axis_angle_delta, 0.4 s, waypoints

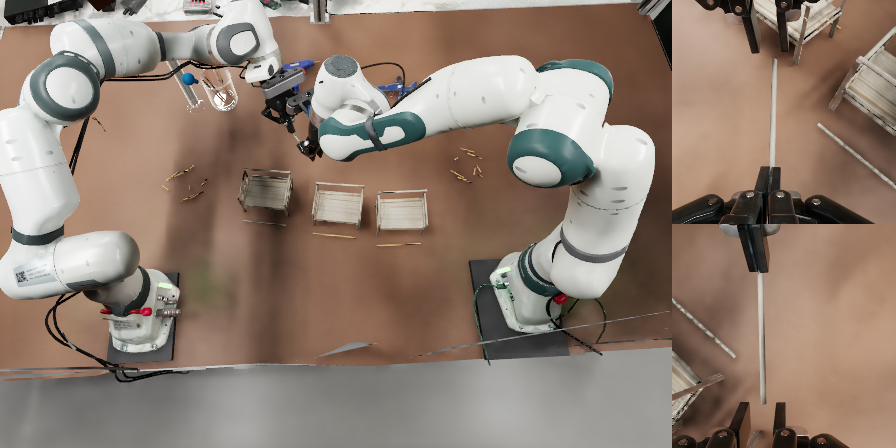R 353 40 128, -2 19 -98, 53 -83 -17, 20. L 453 112 110, -52 -24 -82, -54 84 10, 3. Camera -224 12 1145, 34 -2 -94, -5 -100 0

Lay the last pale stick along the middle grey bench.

right position: 1.1 1.3 -2.6; rotation: 0.80 -0.29 0.52 0.3; gripper: 1.3
left position: 0.0 0.0 0.0; rotation: -0.29 0.91 0.31 0.1; gripper: 0.0
